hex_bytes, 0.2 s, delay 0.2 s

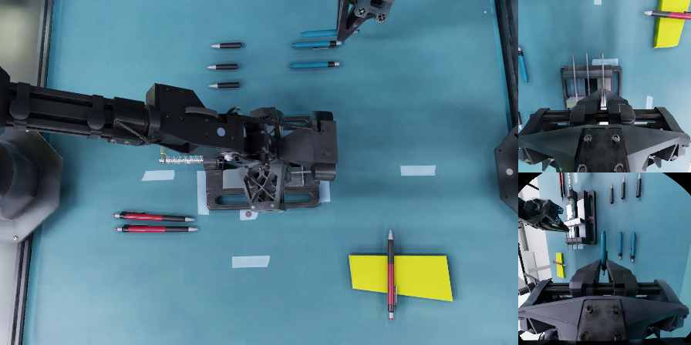R 109 658 377, -33 82 -48, -1 50 87, 8. L 14 723 160, 35 94 0, 1 -1 -100, 4. Camera 782, -4 98 22, 100 4 0

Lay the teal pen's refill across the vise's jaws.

800800800800800800FFF8017FA7FF800800800BE8
